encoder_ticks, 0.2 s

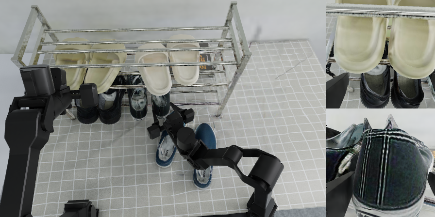R joints 49 112 43 65 24 4, 370 26 119, 90 42 -6, 42 -91 -3, 69. L joints 1 71 79 -49 0 -1, 350 302 306, 76 1 -65, 2 -100 1, 86. Camera -20 37 864, 47 -2 -88, -4 -100 0
2608,3319,2533,2793,2324,2088,69,2056,2855,2952,1491,2044,2039,86

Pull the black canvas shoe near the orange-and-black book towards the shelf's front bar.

2608,3324,2531,2797,2324,2086,86,2056,2855,2952,1491,2044,2039,86
